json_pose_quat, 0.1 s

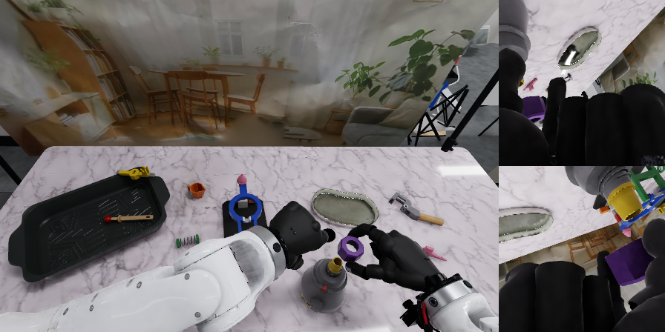R 335 -221 192, 20 84 -50, -97 25 3, 39, tips -23 -122 188, -8 -178 199, -24 -135 99, -2 -129 88, 10 -129 84. L 337 -118 208, 1 -30 -95, 81 -56 18, 34, tips -18 134 199, -4 172 191, -23 135 90, -9 132 79, 7 126 76. Camera 96 -11 705, 68 0 -73, 0 -100 1
{"right": {"position": [0.335, -0.221, 0.192], "rotation": [0.388, -0.525, 0.689, 0.315], "gripper": 0.039, "thumb": [-0.023, -0.122, 0.188], "index": [-0.008, -0.178, 0.199], "middle": [-0.024, -0.135, 0.099], "ring": [-0.002, -0.129, 0.088], "little": [0.010, -0.129, 0.084]}, "left": {"position": [0.337, -0.118, 0.208], "rotation": [0.136, 0.882, 0.447, -0.066], "gripper": 0.034, "thumb": [-0.018, 0.134, 0.199], "index": [-0.004, 0.172, 0.191], "middle": [-0.023, 0.135, 0.090], "ring": [-0.009, 0.132, 0.079], "little": [0.007, 0.126, 0.076]}}

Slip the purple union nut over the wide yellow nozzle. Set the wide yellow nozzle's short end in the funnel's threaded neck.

{"right": {"position": [0.326, -0.202, 0.177], "rotation": [0.387, -0.509, 0.702, 0.314], "gripper": 0.024, "thumb": [-0.024, -0.122, 0.188]}, "left": {"position": [0.332, -0.107, 0.208], "rotation": [0.143, 0.897, 0.417, -0.012], "gripper": 0.033}}
